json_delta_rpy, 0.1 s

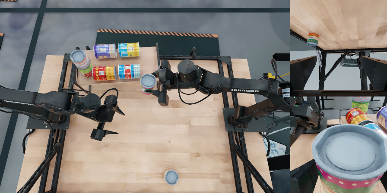R 112 3 236, 8 92 -37, 100 -9 0, 63. L -48 125 183, -23 -74 -63, 96 -26 -4, 79. Camera -173 21 899, 33 -1 -95, 1 -100 1

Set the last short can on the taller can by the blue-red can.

{"right": {"position": {"x": 12.6, "y": -4.4, "z": 4.2}, "rotation": {"roll": 0.0, "pitch": 0.1, "yaw": -0.2}, "grip": 0.50}, "left": {"position": {"x": -9.4, "y": -10.9, "z": -3.4}, "rotation": {"roll": -0.1, "pitch": 0.0, "yaw": -1.5}, "grip": 1.00}}
